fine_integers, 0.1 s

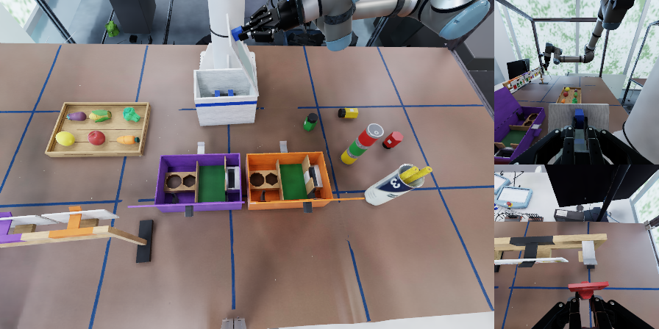R 651 -756 247, 29 0 -96, 3 -100 1, 20. L 209 46 348, 2 -92 -40, -100 -2 0, 19. Camera 850 -8 793, -43 7 -90, 7 100 5
65061,-75573,24714,31030,470,4679,2038,20878,4593,34788,15270,-14951,9995,1912

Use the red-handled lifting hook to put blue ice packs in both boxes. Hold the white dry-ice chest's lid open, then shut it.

65065,-75585,24700,31016,484,4658,52,20989,5645,34890,15174,-14873,10099,0
